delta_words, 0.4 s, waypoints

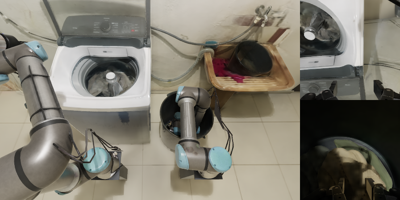R 241 1569 509, -7 98 -17, -86 2 51, 44. L -563 539 602, 7 71 70, -99 0 10, 69. Camera 1681, 1 87 49, 100 -1 0

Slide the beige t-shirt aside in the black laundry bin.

R down 8 near 1 tipaway 0 L right 0 open 1
